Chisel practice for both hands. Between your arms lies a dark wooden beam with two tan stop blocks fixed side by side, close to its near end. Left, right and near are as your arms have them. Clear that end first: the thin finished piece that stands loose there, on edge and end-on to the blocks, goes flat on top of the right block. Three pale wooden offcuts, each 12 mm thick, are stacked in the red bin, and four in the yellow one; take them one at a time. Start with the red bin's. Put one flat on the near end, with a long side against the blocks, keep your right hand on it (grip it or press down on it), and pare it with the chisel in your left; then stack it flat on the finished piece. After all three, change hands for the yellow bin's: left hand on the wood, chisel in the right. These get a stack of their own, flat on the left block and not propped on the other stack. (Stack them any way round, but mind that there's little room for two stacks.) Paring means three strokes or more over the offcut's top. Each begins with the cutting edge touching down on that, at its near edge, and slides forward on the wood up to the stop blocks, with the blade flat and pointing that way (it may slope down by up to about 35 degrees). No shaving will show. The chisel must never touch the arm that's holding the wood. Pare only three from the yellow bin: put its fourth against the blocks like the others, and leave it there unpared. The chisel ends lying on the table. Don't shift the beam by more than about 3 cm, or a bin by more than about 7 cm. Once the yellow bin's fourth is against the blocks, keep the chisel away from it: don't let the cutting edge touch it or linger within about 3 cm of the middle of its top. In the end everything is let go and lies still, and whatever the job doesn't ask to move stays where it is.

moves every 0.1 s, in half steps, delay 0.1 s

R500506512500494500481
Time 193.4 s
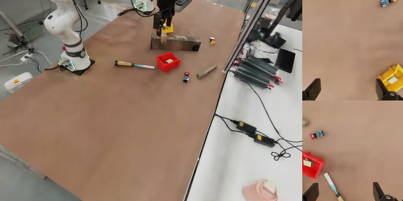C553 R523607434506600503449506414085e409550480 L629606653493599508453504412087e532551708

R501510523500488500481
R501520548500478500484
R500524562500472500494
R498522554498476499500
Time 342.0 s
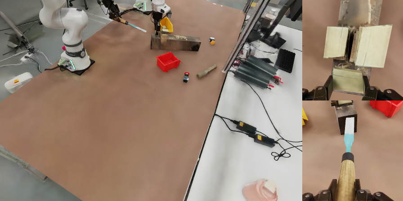C553 R452667570555583489481500402033e395547480 L525684560503600502518501402049e522568668

L502498496
L504498497
L502498496
L502498496
L502498496
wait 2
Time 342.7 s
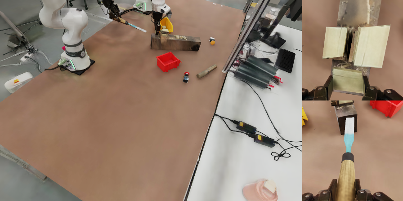C553 R452667570555583489481500402033e396547480 L525684560504600501518501402049e522568668

hold
R511502492501496498490 L503508499
R521502486501492498490 L504518500
R541506470502484501490 L510524499
R551508462501478503490 L511520497
R545508463502480501490 L510512499
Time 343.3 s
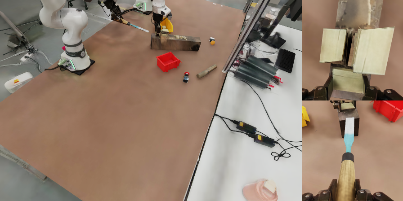C553 R460668565556583495492499400033e396547475 L527688560504600502518501402049e523570667

R536508476502486501490 L507506499
R530506487500490500490 L505506498
R532504488500492500490 L504506497
R526504489502494501490 L504506497
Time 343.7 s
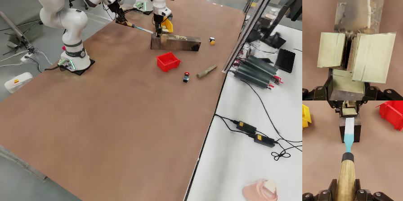C553 R467669561556583499499499400033e396548471 L528689560504600502518501402049e523570666

R520506493502494501490 L505504498
R515504494 L505502498
R513504498 L505504498
R513504500 L505506498
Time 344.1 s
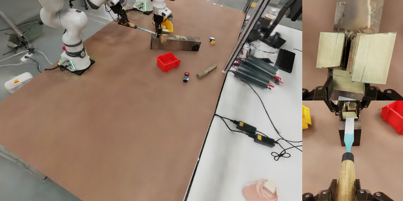C553 R469670560556583500501500400033e397548471 L528689560504600502518501402049e523570666

R517504502 L505506498
R516504500 L505506498
R509502500 L506504501
R504502500 L506504501
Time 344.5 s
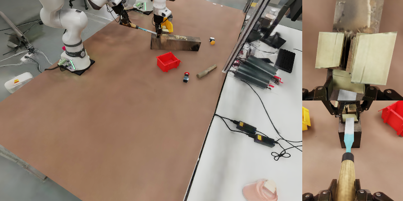C553 R472670560556583500501500400033e397548473 L528690560503600502518501402049e523571666

L506504501
L506504501
L506504501
L506502501
L506502501
L506502501
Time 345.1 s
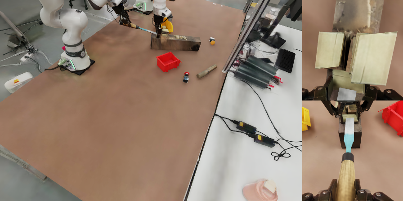C553 R472671560556583501501500400033e397548473 L528690560503600501518501402049e523571666

L506502501
L504502500
L504502500
L504502500
L506502501
L506502501
R494506499 L503504499
R489512499501498498490 L500504500
R491514500 L500504500
R497512501 L500504500
R509508500 L500504500
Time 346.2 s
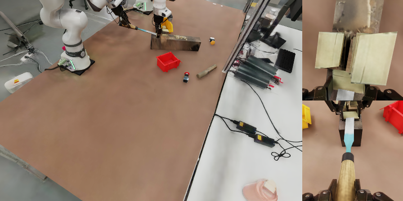C553 R471673560556583502502500400033e397548475 L528690560503600501518501402049e523571666

R516508500 L500504500
R522506501 L500504500
R522506501 L500504500
R522506501 L500504500
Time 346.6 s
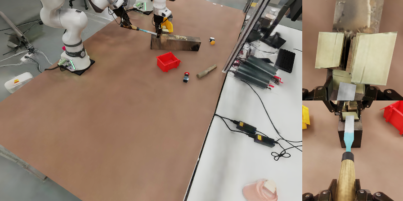C553 R475674560556583501502500400033e398547478 L528690560503600501518501402049e523571666

R522506501 L500504500
R520504502 L500504500
R520504502 L500504500
R513490500 L500504500
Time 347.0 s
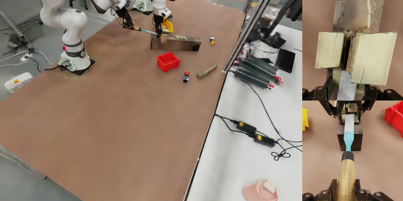C553 R478676560556583502502500400033e398547481 L528690560503600501518501402049e523571666

R513474500 L500504500
R497466501 L500504500
R478468502 L500504500
R459486500 L500504500
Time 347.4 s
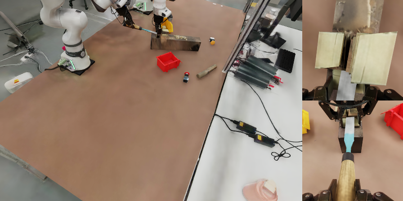C553 R476671561556583502503501400033e398548476 L528690560503600501518501402049e523571666

R454496497 L500504500
R476504498 L500504500
R491508500 L500504500
R500512500 L500504500
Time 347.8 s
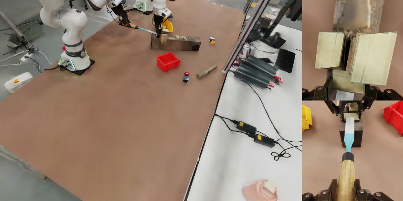C553 R471672560556583501502500400033e397548473 L528690560503600501518501402049e523571666

R499512502 L500504500
R506508501 L500504500
R513508500 L500504500
R521506503 L500504500
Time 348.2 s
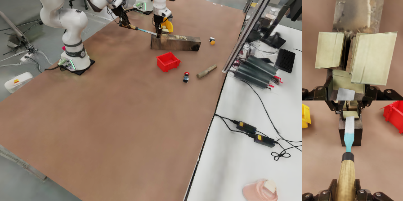C553 R473674560556583501502500400033e397547477 L528690560503600501518501402049e523571666

R524506502 L500504500
R524506502 L500504500
R522506501 L500504500
R520504502 L500504500
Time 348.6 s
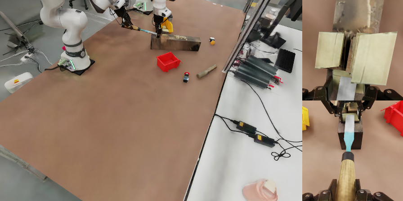C553 R477675560556583501502500400033e398547481 L528690560503600501518501402049e523571666

R520502502 L500504500
R513490500 L500504500
R513476500 L500504500
R497466501 L500504500
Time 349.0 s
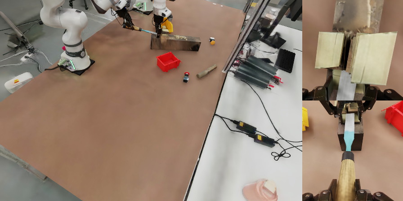C553 R478675560556583502502501400033e398547481 L528690560503600501518501402049e523571666

R478468502 L500504500
R459484500 L500504500
R452496496 L500504500
R474504497 L500504500
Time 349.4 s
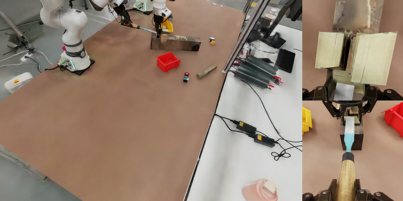C553 R472671560556583502502501400033e397548475 L528690560503600501518501402049e523571666

R491508500 L500504500
R502514501 L500504500
R501512503 L500504500
R506508501 L500504500
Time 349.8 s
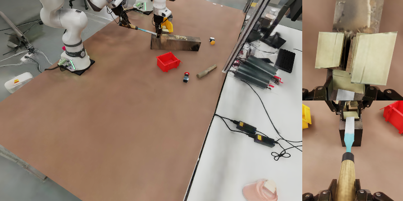C553 R471673560556583501502500400033e397548476 L528690560503600501518501402049e523571666

R513506500 L500504500
R521506503 L500504500
R521506503 L500504500
R513504500 L500504500
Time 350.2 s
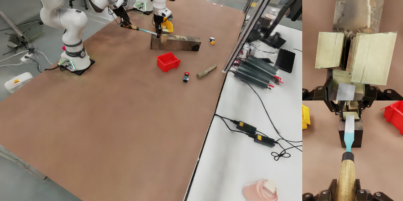C553 R474674561556583501502500400033e397547478 L528690560503600501518501402049e523571666

R512502500 L500504500
R513502500 L500504500
R517504502 L500504500
R515504501 L500504500
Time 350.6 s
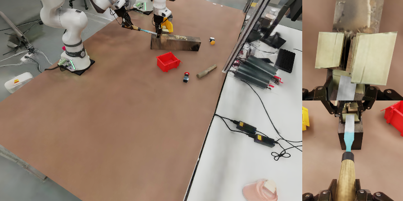C553 R477675560556583501502500400033e398547481 L528690560503600501518501402049e523571666

R513502500 L500504500
R512500500 L500504500
R506500501 L500504500
R508498502 L500504500
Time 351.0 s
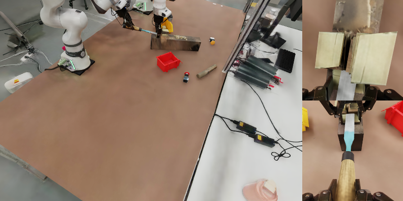C553 R478676560556583502502501400033e398547483 L528690560503600501518501402049e523571666

R508496502 L500504500
R508496502 L500504500
R508496502 L500504500
R508496502 L500504500
R508496502 L500504500
R509496500 L500504500
R508496502 L500504500
R509496500 L500504500
R509496500 L500504500
R509496500 L500504500
R509496500 L500504500
R511484501 L500504500
R513472500 L500504500
R497464501 L500504500
